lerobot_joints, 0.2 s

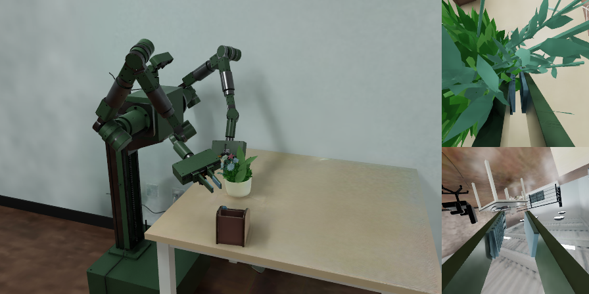R joints 50 78 -73 -122 46 72 -18, 513 -552 250, 78 -55 -29, 61 77 20, 25. L joints 146 -107 -118 -94 -44 -15 -70, 392 -93 85, 7 -51 -86, -99 6 -12, 6. Camera 946 -1674 827, -32 88 -34, 94 34 0
{"right_j1.pos": 50.0, "right_j2.pos": 78.0, "right_j3.pos": -73.1, "right_j4.pos": -122.0, "right_j5.pos": 46.5, "right_j6.pos": 71.9, "right_j7.pos": -17.7, "right_grip.pos": 30, "left_j1.pos": 146.2, "left_j2.pos": -106.9, "left_j3.pos": -118.3, "left_j4.pos": -94.0, "left_j5.pos": -44.2, "left_j6.pos": -14.8, "left_j7.pos": -70.3, "left_grip.pos": 6}

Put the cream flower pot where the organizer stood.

{"right_j1.pos": 50.0, "right_j2.pos": 78.0, "right_j3.pos": -73.1, "right_j4.pos": -122.0, "right_j5.pos": 46.5, "right_j6.pos": 71.9, "right_j7.pos": -17.7, "right_grip.pos": 28, "left_j1.pos": 146.3, "left_j2.pos": -106.9, "left_j3.pos": -118.6, "left_j4.pos": -94.4, "left_j5.pos": -44.4, "left_j6.pos": -13.8, "left_j7.pos": -70.5, "left_grip.pos": 22}
